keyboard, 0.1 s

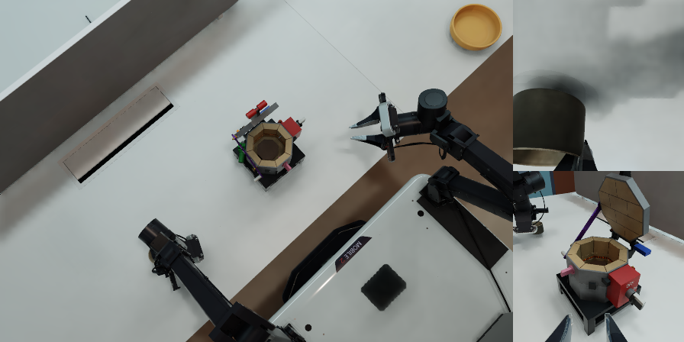R 229 969 312, -97 24 -8, -9 -4 100, 27. L -291 1148 -9, -41 90 -17, 34 -3 -94, 4. Camera 1200, -2 98 22, 100 2 0

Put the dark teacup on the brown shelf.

R> a1 s1 L> d12 r6 w8 e3 x4
